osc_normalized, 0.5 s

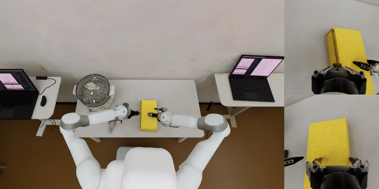R 499 -96 73, 36 32 -88, 1 -94 -34, 89. L 502 21 94, 29 -45 -84, -13 -89 43, 0. Camera 58 -16 1413, 43 1 -90, 3 -100 0

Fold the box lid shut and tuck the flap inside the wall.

[-0.008, 0.007, -0.004, 0.003, 0.003, 0.005, -1.00, 0.000, 0.009, 0.004, 0.000, 0.000, 0.000, 1.00]
